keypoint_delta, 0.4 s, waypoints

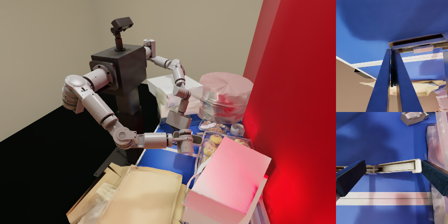R 138 760 756, 18 80 57, 95 -1 -30, 89. L 26 772 799, -31 86 -40, 83 4 -55, 0. Camera 803, 0 56 83, 100 0 0

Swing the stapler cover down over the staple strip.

R496496502496502500505501498 L500500499498500503499500503
